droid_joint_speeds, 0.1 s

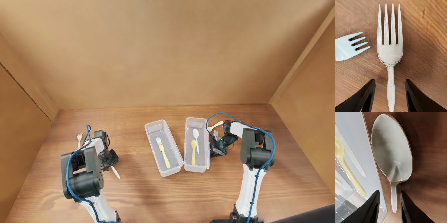R joints -8 127 83 -60 -30 -2, 355 -220 21, -12 54 -83, -21 -84 -51, 28. L joints 14 109 63 -43 0 -22, 311 335 22, 2 0 -100, 62 -79 1, 42. Camera -66 52 891, 66 -4 -75, -5 -100 1

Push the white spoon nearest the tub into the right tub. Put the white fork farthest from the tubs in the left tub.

[0.00, 0.03, 0.05, -0.05, 0.01, 0.02, 0.70, 0.00, 0.01, 0.00, 0.00, 0.00, -0.05, 0.56]
